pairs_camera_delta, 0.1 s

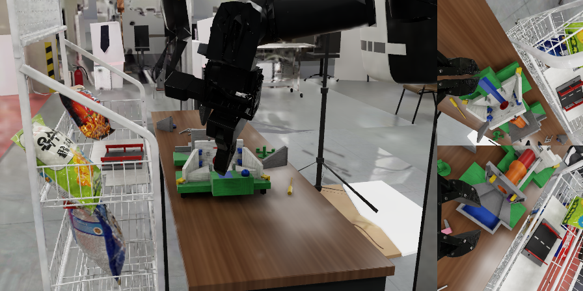R -25 -60 1367, -34 94 0, -69 -25 68, 50. L 10 48 990, -6 68 73, 40 -66 64, 4. Camera 438, 0 -96 -29

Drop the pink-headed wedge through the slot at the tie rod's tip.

R: position x=+7 y=+3 z=+13 rotation rx=-0.5 ry=+8.9 rz=+1.6 grip=+1 | L: position x=-1 y=+4 z=-8 rotation rx=-1.0 ry=-0.4 rz=-0.2 grip=-1
